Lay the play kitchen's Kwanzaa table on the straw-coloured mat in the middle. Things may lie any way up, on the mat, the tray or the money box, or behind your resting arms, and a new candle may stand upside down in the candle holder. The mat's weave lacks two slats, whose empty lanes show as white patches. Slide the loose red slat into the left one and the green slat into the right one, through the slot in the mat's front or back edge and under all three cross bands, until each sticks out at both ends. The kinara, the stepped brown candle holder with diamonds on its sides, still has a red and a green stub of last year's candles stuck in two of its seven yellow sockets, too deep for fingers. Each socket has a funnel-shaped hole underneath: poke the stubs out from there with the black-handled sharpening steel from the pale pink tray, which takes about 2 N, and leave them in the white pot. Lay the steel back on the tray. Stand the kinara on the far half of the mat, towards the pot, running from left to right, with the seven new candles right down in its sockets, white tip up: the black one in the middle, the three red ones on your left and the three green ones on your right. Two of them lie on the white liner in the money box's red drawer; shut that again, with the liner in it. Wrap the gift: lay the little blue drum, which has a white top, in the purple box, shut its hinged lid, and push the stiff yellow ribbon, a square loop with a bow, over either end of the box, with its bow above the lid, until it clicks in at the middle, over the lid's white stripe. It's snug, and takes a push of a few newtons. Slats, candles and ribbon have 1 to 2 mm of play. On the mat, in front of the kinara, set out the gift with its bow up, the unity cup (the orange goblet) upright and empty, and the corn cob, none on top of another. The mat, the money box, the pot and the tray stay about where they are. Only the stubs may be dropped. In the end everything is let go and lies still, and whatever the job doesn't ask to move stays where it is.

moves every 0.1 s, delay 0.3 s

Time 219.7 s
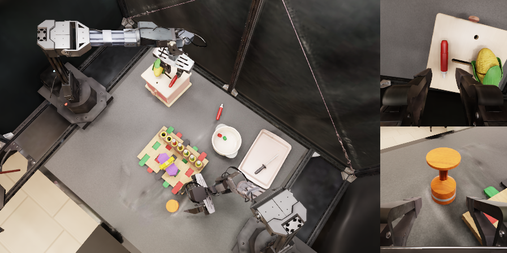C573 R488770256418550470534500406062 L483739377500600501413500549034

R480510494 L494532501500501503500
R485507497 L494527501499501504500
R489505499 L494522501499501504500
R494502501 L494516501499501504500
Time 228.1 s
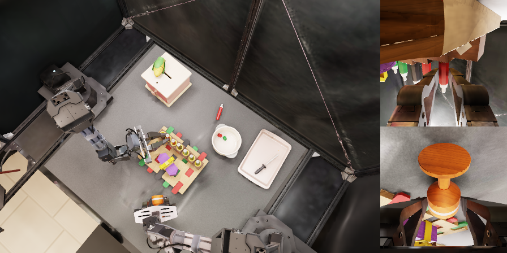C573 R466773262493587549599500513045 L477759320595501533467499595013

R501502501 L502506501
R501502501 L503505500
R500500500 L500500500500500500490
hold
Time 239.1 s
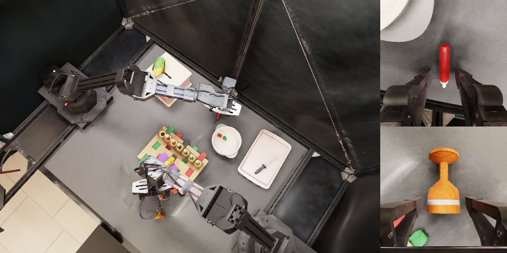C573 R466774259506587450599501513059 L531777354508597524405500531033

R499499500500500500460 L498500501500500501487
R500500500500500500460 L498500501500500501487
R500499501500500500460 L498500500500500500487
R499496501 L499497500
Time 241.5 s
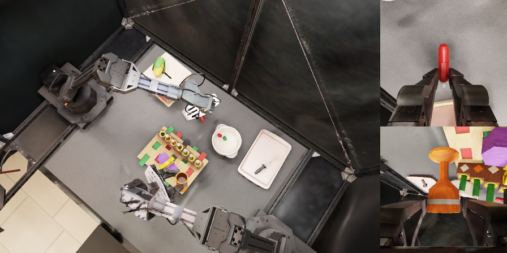C573 R492746278574559532549484414044 L506770349489597522413501450013

R502516504505499499490 L498501496
R502508503 L499500498
R501503503
R501501502
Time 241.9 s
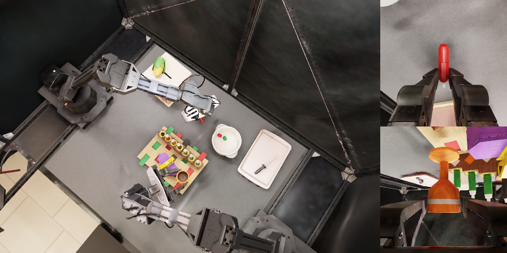C573 R493751280577551540547499412044 L505771347489597521413501451013

R501501502
R501501502
R500500502
hold
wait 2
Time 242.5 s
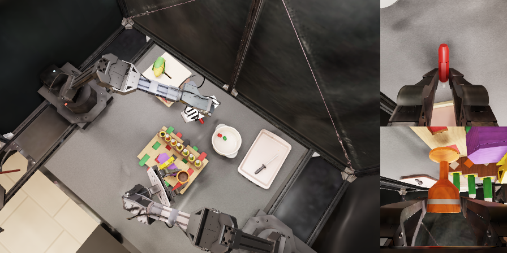C573 R493752280576551540547499412044 L505771347488597521413500451013

hold
R501504500 L500504500
R501508500499500500490 L500508500
R501513499498501499490 L500514500
R500517499 L500519500
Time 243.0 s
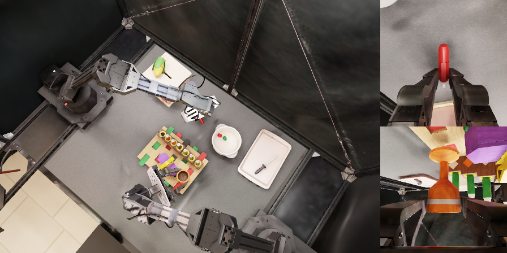C573 R493752280576550541548499412044 L505771347488597521413500451013

R501514500 L499519501
R500510500 L499515501
R500504501 L499510500
L499507500
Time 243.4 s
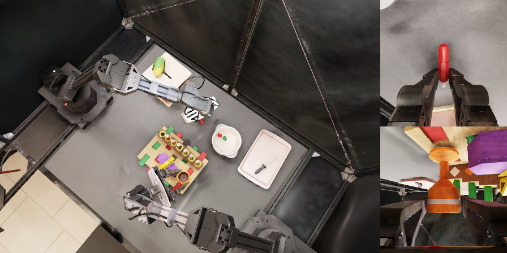C573 R493757280577550540548498412044 L505774347489597521413501451013

L499506501
L499506501
L499506501
L499505500
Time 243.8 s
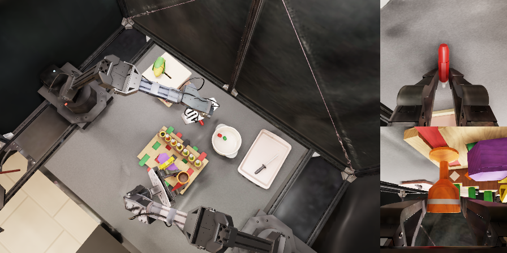C573 R493758280577550540548498412044 L505776347489597521413501451013

L499504501
L499502500
hold
hold
hold
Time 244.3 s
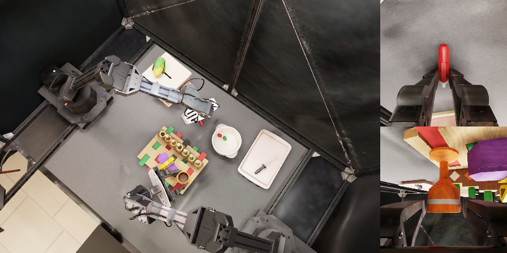C573 R493758280577550540547498412044 L505777347488597521413500451013

R500501500499500501516 L500500501501500500517
R500501501499500501516 L500501501501500500517
R500500500499500500514 L500500500500500500514
R500498501
R500498501
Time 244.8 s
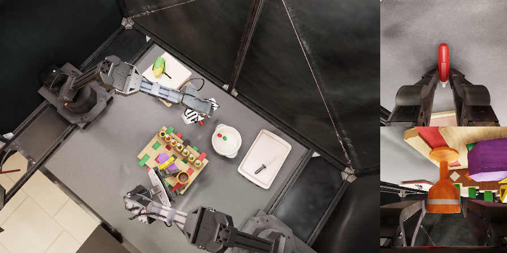C573 R493759280577551540547497412051 L505777347488597522413501451021

hold
hold
R498497500 L501496499
R497495499 L501492499
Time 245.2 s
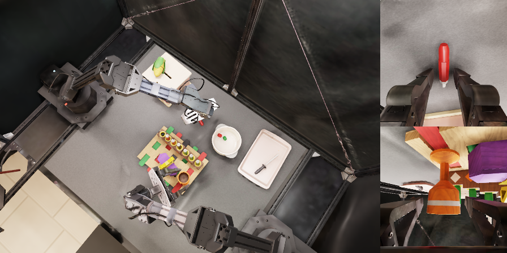C573 R493759279577551539547497412059 L505777347488597522413501451029

R494488497 L502481498
R490482495 L504470496498500499500
R489476486 L507466494490501494505
R488472476 L508466492484501489505
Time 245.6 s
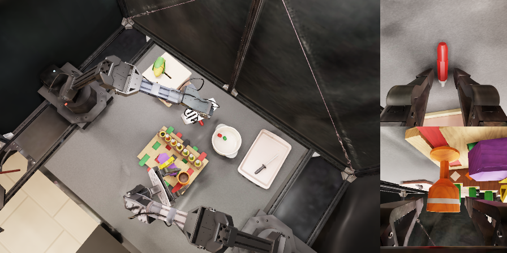C573 R493758280577550539547496412059 L504777347487597522413499450029

R493476465 L507475497482500488505
R499482458501499503500 L505484502484498489500
R504491463 L504491504490498493500
R506497470 L503493502496499496500
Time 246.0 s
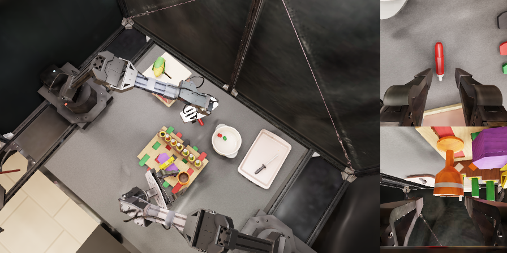C573 R491752275578549538546496411059 L505769343493599511412499452034

R505498483 L502494500
R502498492 L501494500
R500498496 L501494500
R500497497 L502493500
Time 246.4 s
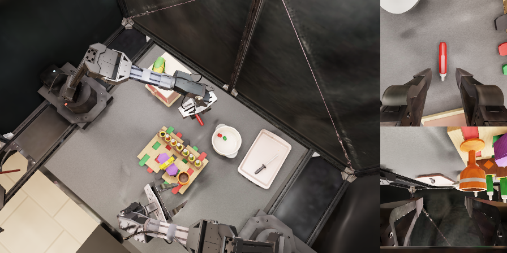C573 R492750264577550539547497412059 L506767344499600500413499450035

R500497497 L502495500
R500497497 L501496500
R499498498 L501498500
R499499498
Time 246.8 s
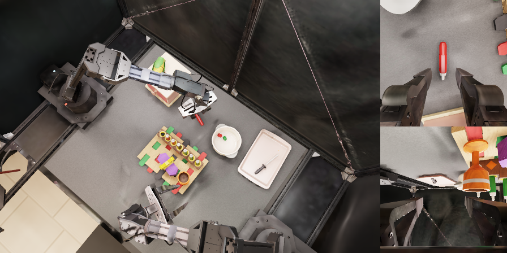C573 R492750263578550539546497411059 L506766344499600500413500451035

hold
hold
hold
hold
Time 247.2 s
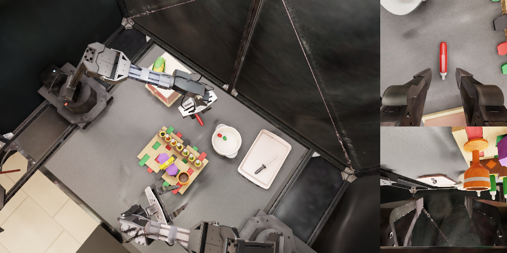C573 R492749263577551539547497412059 L506766344500600500413500451035

L500503501
L500507501
L499515501
L498524501500501500500
L497528501
L496531501
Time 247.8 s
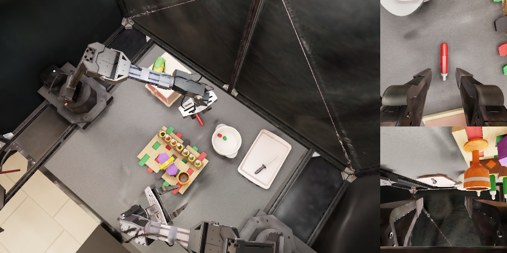C573 R492749263577551539547497412059 L507767344502600500413501451035

L496526502
L496521502
L496515502
L496512501
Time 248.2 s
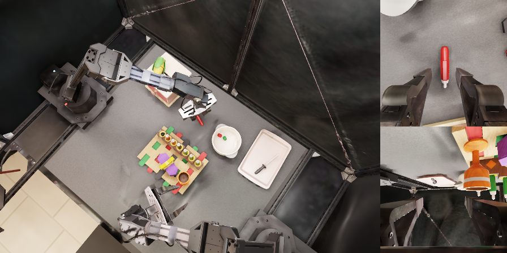C573 R492749263577551539547497412059 L507773344503600499412502452035

L496510501
L496510502
L496510502
L496510502
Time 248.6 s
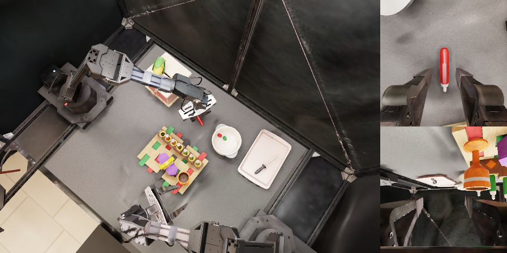C573 R492749263577551539547497412059 L507774344503600499412502452035

L497507501
L498504501
L499502501
hold
hold
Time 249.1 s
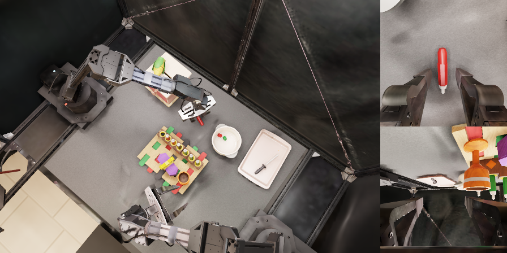C573 R492749263577551539547497412059 L506776344501600500412501452035

hold
hold
L500500500500500501464
L500500499500500500464
L501499500500500500478
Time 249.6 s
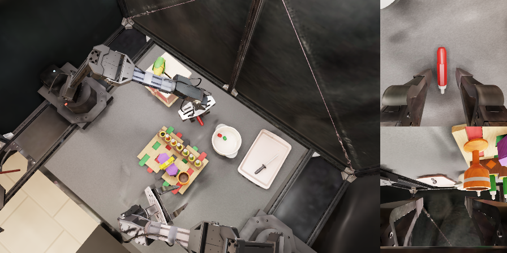C573 R492749263577551539547497412059 L506777344501600500412501452035

L502499500500500500487
L502498500500500500487
L502498499500500499487
L502495500
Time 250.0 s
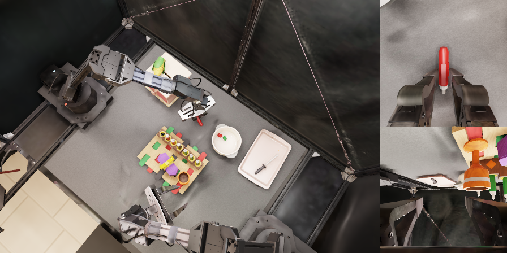C573 R492749263577551539547497412059 L505777344500600500412500452013

L502491500
L495481499500501500490
L489471500501501501490
L469467498506505503490
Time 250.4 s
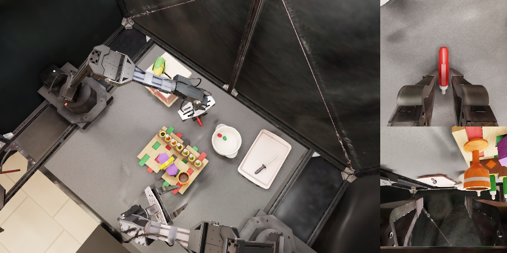C573 R492749263577551539547497412059 L505777344500600500412500452013

L448473496510508506490
L431483494518514509490
L423490494523519511490
L424494501531523512490
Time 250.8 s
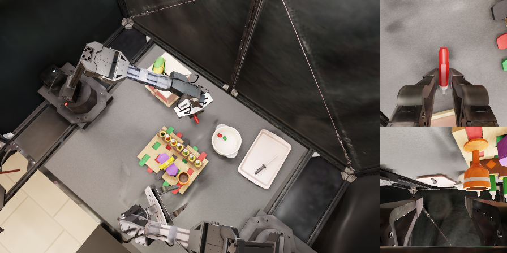C573 R492749263577551539547497412059 L497769346496600506411499455013

L429493508535526511490
L443489513539528507490
L455484516540530503490
L471478513540531498490
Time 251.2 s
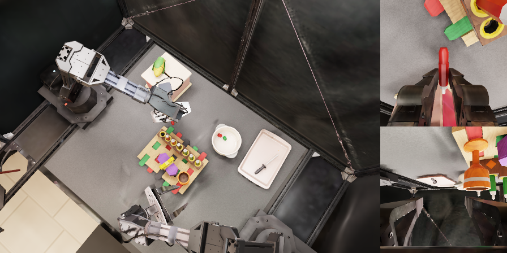C573 R492749263577551539547497412059 L474767345488593534403497475013

L483473508538533494490
L494471499536534490490
L503469490535535487490
L509470476532537484490
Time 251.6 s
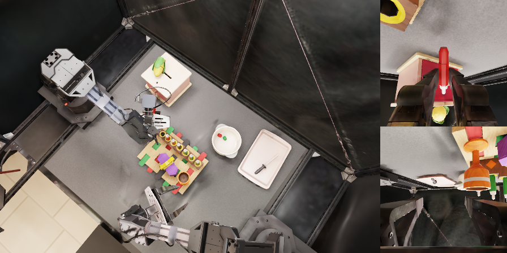C573 R492749263577551539547497412059 L460761348506567574400498509013

L513473465530538483490
L517483454525538483490
L520493448522536484490
L519510457516527489490
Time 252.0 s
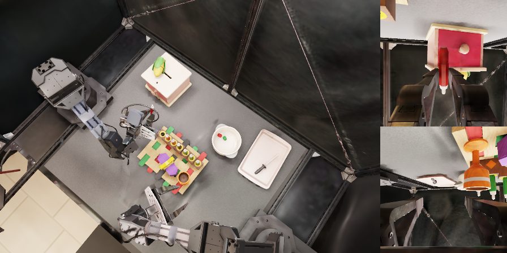C573 R492749263577551539547497412059 L462750342553527580416503554013

L515522468511518493490
L509523483505510496490
L504517490502505498490
L500510495
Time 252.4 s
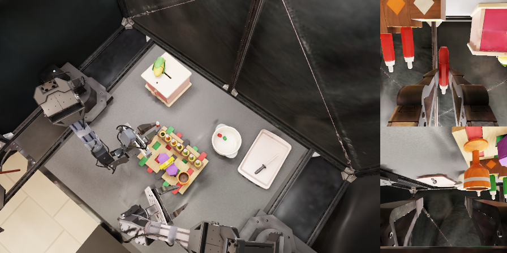C573 R492749263577551539547497412059 L469750328578505562438501578013

L499505497
L499502498
L499501498
L499501498
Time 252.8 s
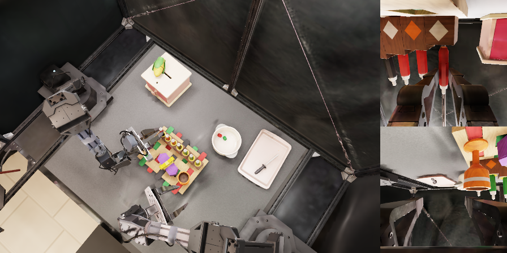C573 R492749263577551539547497412059 L471755326581501558442500581013

L499501498
L499501498
hold
hold
hold
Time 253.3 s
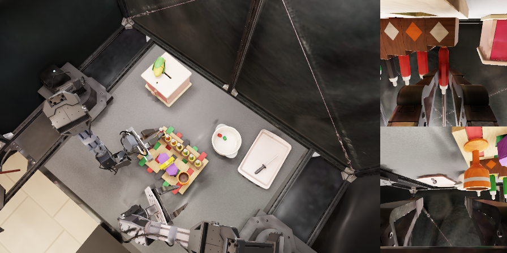C573 R492749263577551539547497412059 L471756325582501558442500582013

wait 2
L499501501
L499503501
L500505501
L500506501
L500507501
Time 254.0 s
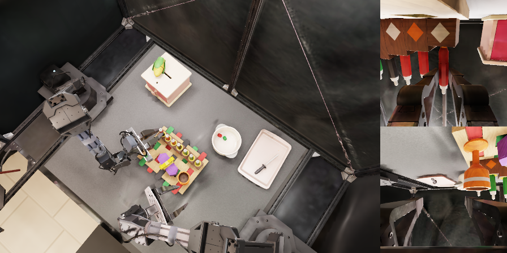C573 R492749263577551539547497412059 L470756325582501557443501582013

L501508500
L501506500
L501507500
L500507501
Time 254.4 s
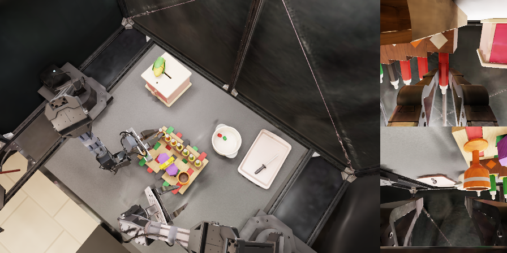C573 R492749263577551539547497412059 L470758325582500557443500582013

L500508501
L500508501
L501509500
L501506500
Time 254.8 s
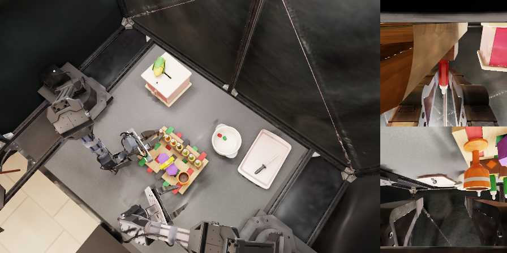C573 R492749263577551539547497412059 L470760325582500557443500582013

L501504501
L501504501
L501504501
L501504501
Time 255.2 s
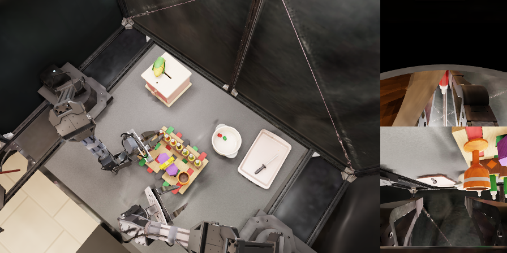C573 R492749263577551539547497412059 L470762325582499557443500582013

L501504501
L500500500500500500490
hold
hold
hold
L500501500500500500517
L500501500500500500517
L500501500500500500514
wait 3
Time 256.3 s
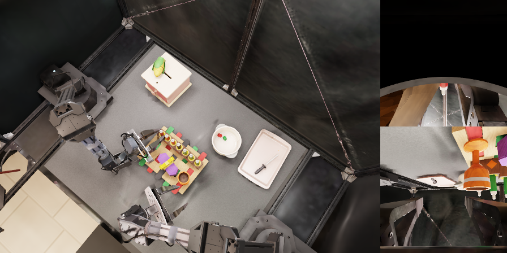C573 R492749263577551539547497412059 L470762325582500557443500582029

hold
L499497499
L497494498
L491486493
L485478489
L485464490500499500500
L488454493500498501500
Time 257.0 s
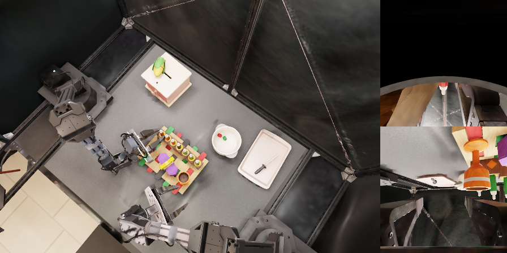C573 R492749263577551539547497412059 L470762325582500557443500582029

L497444509499493501505
L505440523498490502505
L510444543497485503512
L512451557496481504510
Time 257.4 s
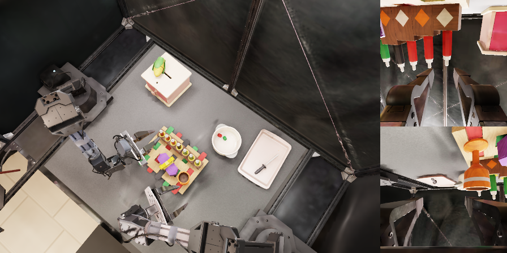C573 R492749263577551539547497412059 L466749321581500558442500581030

L510463567495478505514
L507471571494478505510
L502483574493477505514
L499492576493477506509
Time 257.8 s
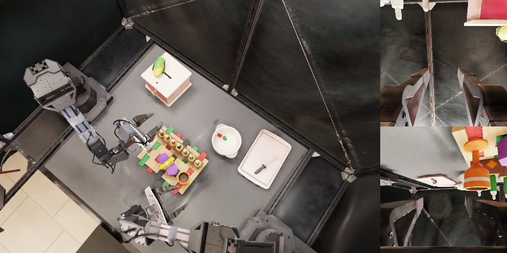C573 R492749263577551539547497412059 L469731334570506571429501570044

L494509573493478506508
L490521569493479505500
L486537556494483504500
L485546544495487503500
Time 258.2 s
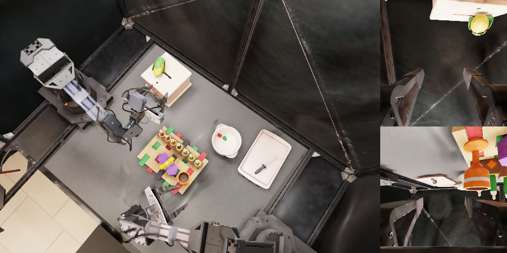C573 R492749263577551539547497412059 L471725362544518588410502544060

L487543527497492503500
L490535516498496503500
L493520508500498503500
L495511505
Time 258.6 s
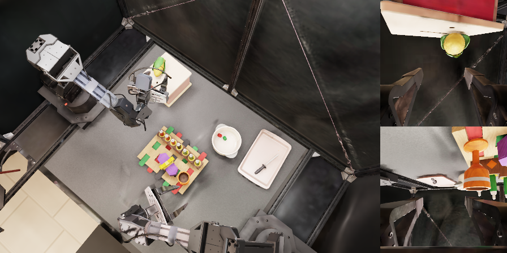C573 R492749263577551539547497412059 L467736377528525593404503528062

L497505504
L497504504
L497503504
L498503503
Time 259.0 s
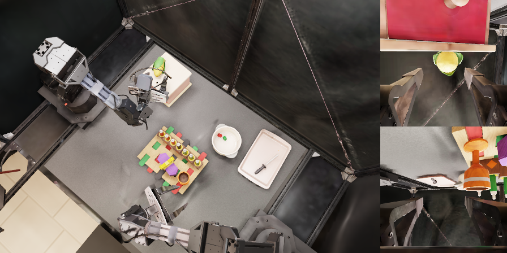C573 R492749263577551539547497412059 L466742379526527593404502526062

L498503502
L498502502
hold
hold
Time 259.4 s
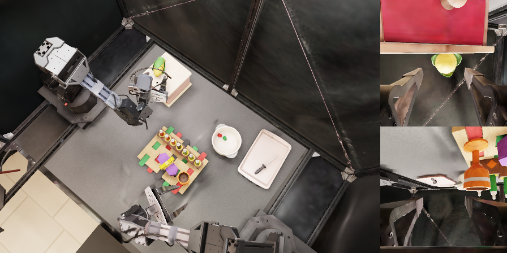C573 R492749263577551539547497412059 L465743380525526593403501526062

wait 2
L502500503
L502501507
L504503514
L506505520
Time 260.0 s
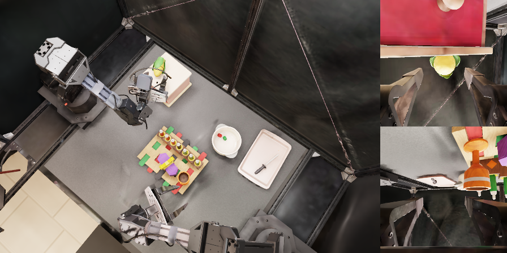C573 R492749263577551539547497412059 L465743380525526593403500526062

L506506522
L506506521
L504504514
L503503509
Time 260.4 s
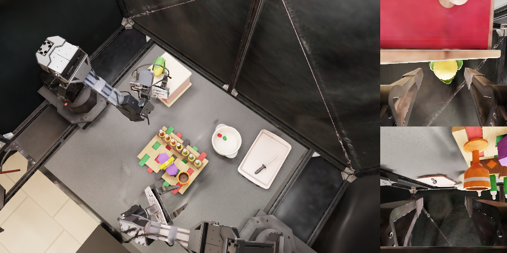C573 R492749263577551539547497412059 L466744387525526593403500525062

L502502504
L501501501
hold
hold
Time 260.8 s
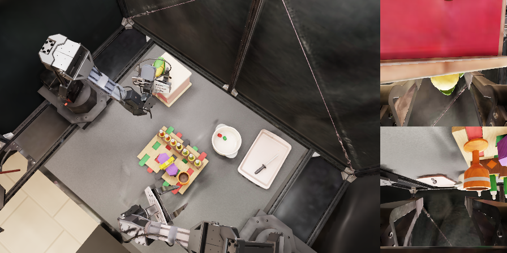C573 R492749263577551539547497412059 L467746391525526593403500525062

L500501500500500500460
L500501500500500500460
L500500500500500500460
L500500500500500500460
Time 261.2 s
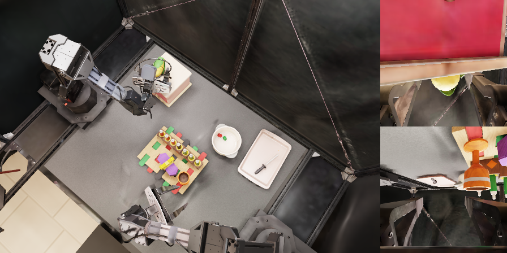C573 R492749263577551539547497412059 L468746391525526593403500526056

L500500500500500500460
L500497500
L500494500
L502480499
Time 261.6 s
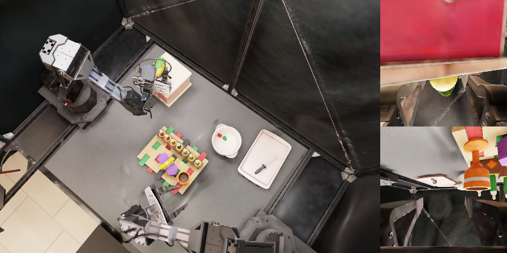C573 R492749263577551539547497412059 L468746391525526593403500526050

L504467497500501500490
L509452486500503498490
L515443476500505497490
L518447456499510496490
L519454442499513496490
